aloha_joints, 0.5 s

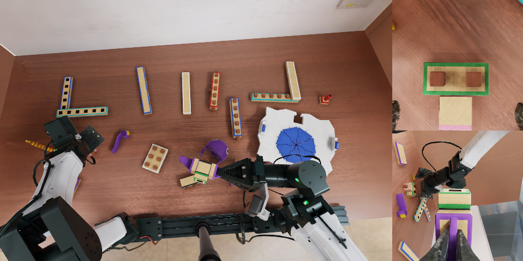R joints 19 34 13 26 -64 -76, 135 -37 261, 10 99 2, 16 -4 99, 5. L joints 25 85 42 -18 -10 -16, 291 418 62, 36 36 -86, 70 -72 -1, 91. Camera 72 31 786, 32 -2 -95, -7 -100 0
[0.441, 1.484, 0.741, -0.316, -0.167, -0.288, 0.94, 0.333, 0.590, 0.230, 0.447, -1.122, -1.333, 0.05]

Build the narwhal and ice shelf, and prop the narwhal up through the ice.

[0.496, 1.679, 0.783, -0.119, -0.154, -0.260, 0.95, 0.333, 0.590, 0.230, 0.447, -1.122, -1.333, 0.00]
